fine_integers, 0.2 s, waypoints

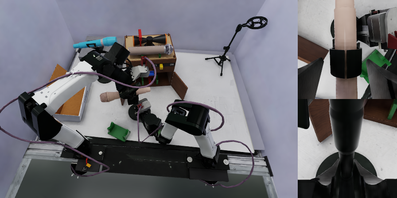R 251 63 55, 84 54 -10, 54 -84 1, 17. L 243 89 221, 18 -54 -82, -94 -35 2, 64. Camera -188 -13 849, 53 2 -85, 7 -100 2
25106,6280,5464,-20069,-5955,-18126,1699,24337,8860,22111,22280,-15327,6735,6444

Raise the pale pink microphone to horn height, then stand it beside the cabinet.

25282,5969,5672,-20250,-5732,-18129,0,24240,8783,22008,22561,-15337,6806,6478
